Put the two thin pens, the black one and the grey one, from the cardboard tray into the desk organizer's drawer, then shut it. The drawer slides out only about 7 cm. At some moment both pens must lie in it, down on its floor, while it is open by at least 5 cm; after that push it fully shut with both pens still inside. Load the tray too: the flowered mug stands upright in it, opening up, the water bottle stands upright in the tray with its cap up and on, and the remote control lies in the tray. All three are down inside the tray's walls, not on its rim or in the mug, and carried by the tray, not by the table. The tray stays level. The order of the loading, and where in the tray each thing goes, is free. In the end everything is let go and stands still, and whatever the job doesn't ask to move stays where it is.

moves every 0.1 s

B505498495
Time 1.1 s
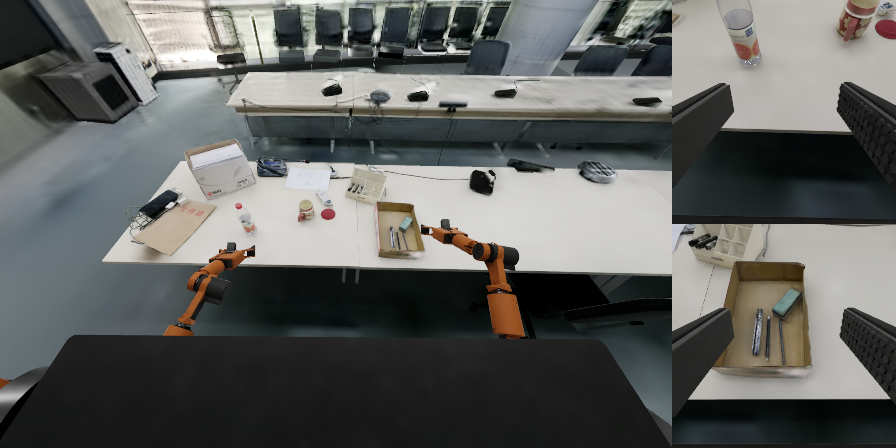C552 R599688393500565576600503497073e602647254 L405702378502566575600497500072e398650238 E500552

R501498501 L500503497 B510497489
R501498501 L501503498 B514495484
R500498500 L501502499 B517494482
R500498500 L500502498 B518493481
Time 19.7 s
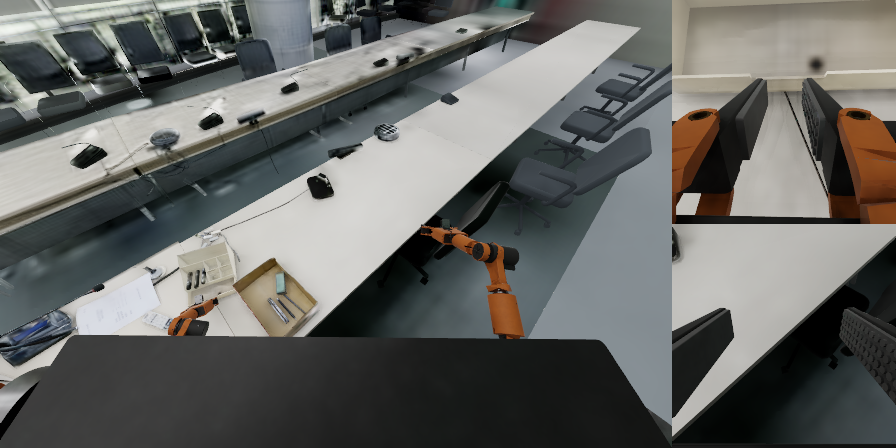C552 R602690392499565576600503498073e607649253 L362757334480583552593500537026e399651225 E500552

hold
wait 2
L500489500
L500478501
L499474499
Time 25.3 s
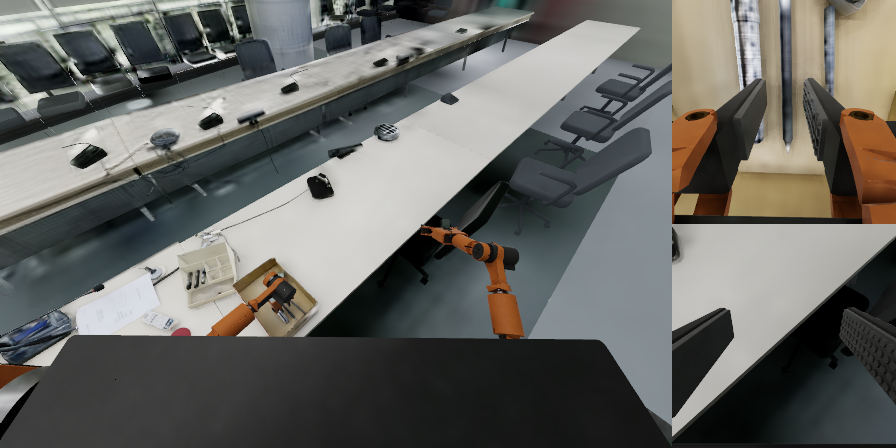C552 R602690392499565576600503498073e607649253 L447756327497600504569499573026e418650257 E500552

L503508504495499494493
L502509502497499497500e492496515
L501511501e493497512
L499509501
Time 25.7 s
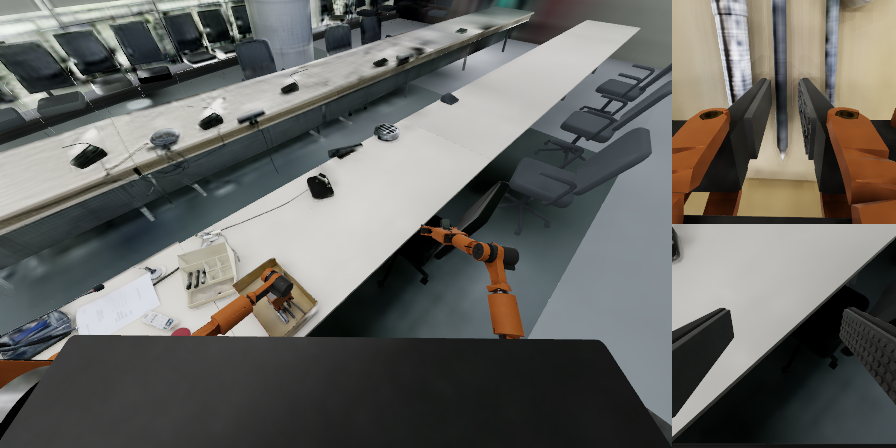C552 R602690392499565576600503499073e607649253 L448760328501600500568500573020e417648263 E500552

L500506501
L500505500
L500505500
L500503501501501500480
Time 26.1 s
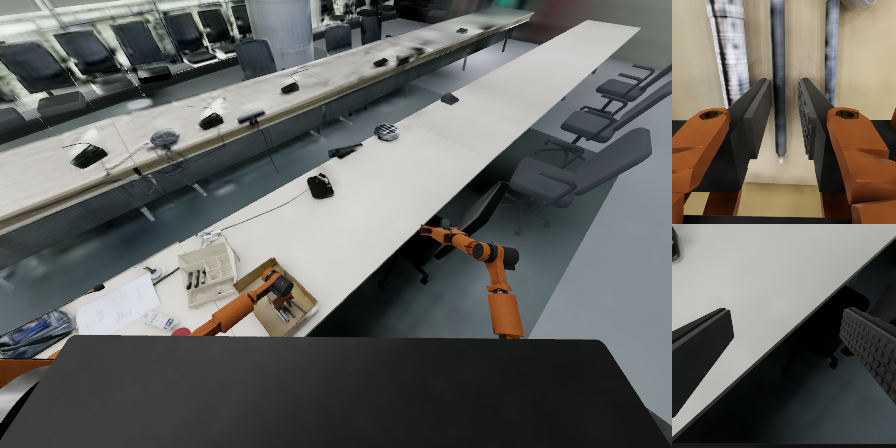C552 R602690392499565576600503498073e607649253 L448761329501600500568499573015e417648264 E500552

L500500500500500500480 B500500500
L500500500500500500491
L500502500500500500492
L500501500500500500492
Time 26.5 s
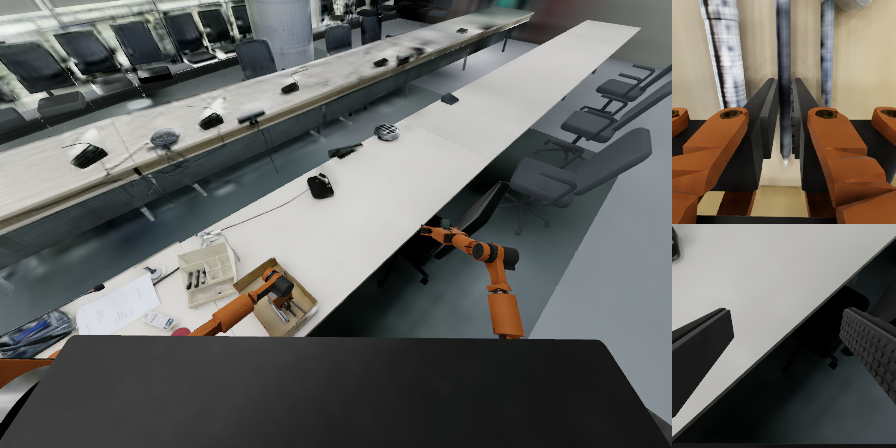C552 R602690392499565576600503499073e607649253 L448761329501600501568499573009e417648264 E500552

L500500499500500500492
L500500500
hold
L500488499
L501475498
L500466497
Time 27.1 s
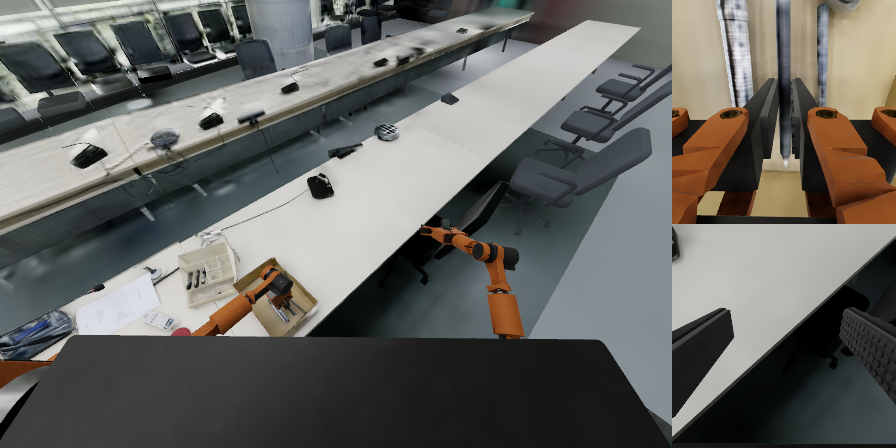C552 R602690392499565576600503498073e607649253 L448754329501600500568499574009e416649262 E500552

L499461498
L499462499
L499465499
L500481499e492500499
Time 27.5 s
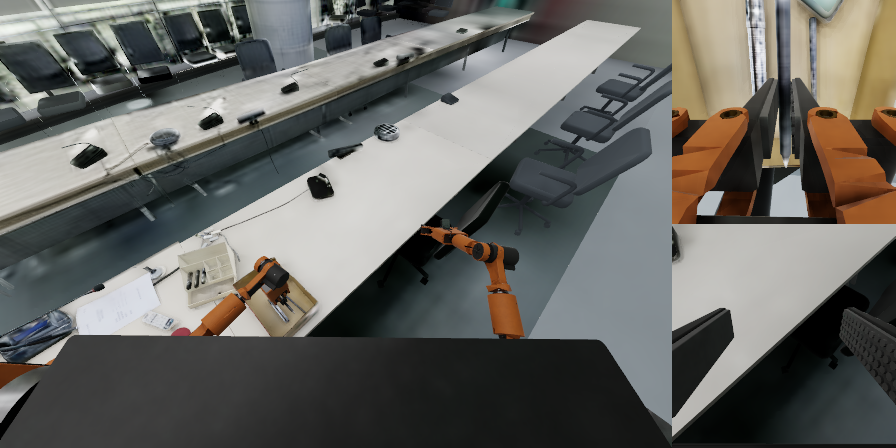C552 R602690392499565576600503498073e607649253 L448739328501600500568499573009e414650259 E500552

L500495499e493500501
hold
hold
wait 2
L488500503501496500492
